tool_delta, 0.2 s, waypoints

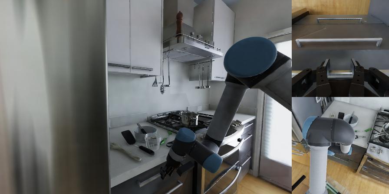R 114 468 605, -23 92 33, -82 0 -57, 43. Camera 379, 0 7 100, 100 0 0

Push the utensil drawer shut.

R494498502500500500501
